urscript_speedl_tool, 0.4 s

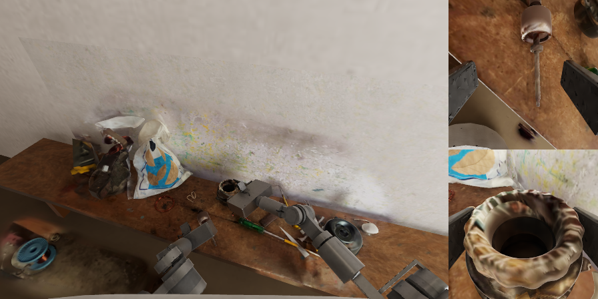R 20 718 586, -63 39 67, 73 1 68, 79. L -91 720 375, 8 80 59, 84 -38 39, 72. Base. Camera 809, 0 65 76, 100 0 0

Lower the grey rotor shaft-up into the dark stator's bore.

speedl(in_tool([-0.015, 0.036, -0.035, 0.00, 0.00, 0.00]), a=5) # right
rq_move(150) # right
speedl(in_tool([-0.009, 0.038, 0.031, 0.01, 0.00, 0.00]), a=5) # left
rq_move(111) # left
set_base([0.000, 0.000, 0.000])
